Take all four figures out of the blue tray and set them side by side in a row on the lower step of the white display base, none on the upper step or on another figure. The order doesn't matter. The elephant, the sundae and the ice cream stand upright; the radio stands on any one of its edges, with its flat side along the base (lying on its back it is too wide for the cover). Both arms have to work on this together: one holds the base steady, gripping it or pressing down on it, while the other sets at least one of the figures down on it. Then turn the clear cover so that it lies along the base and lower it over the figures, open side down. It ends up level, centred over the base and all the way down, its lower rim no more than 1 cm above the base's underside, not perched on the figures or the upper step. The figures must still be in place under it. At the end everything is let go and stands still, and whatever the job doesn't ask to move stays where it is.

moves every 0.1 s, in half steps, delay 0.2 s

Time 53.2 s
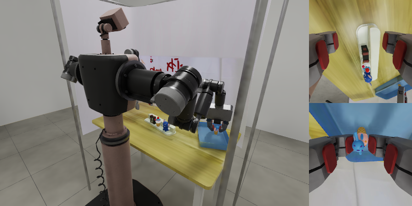C520 R605635482524585547410502543026e542584407 L476613535515599491587491548106e415549543

hold
hold
hold
hold
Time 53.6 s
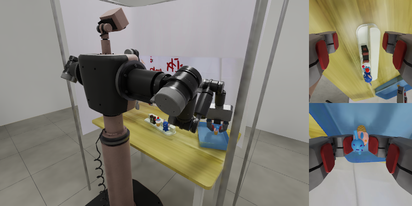C520 R605635482524585547410502543029e542584407 L476613535515599491587491548106e415549543

hold
hold
hold
hold
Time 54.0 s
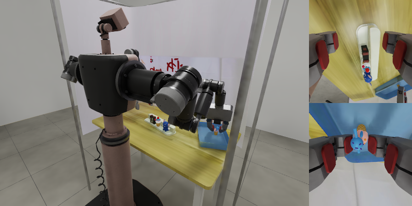C520 R605635482524585547410502543028e542584408 L476613535515599491587491548106e415549543

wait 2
R500478500
R500454500
R501450502
R501456502
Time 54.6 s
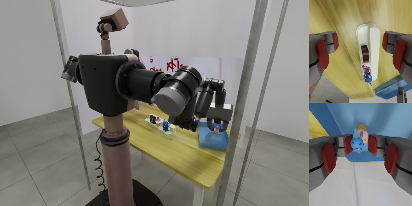C520 R605631481524585546410502543028e543583409 L476613535515599491587491548106e415549543

R501476502
R501492502
hold
hold
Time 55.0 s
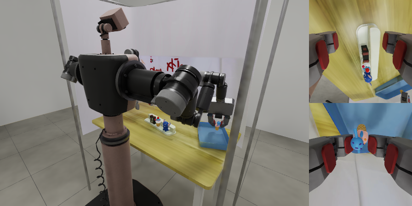C520 R606625482524585547410502543028e545579411 L476613535515599491587491548106e415549543

R495498509500496500500e500500500
R473492533502486499500e501494507
R444484564503472500500e501486514
R413476590503458500500e505476522
R386468604503446497500e504470527
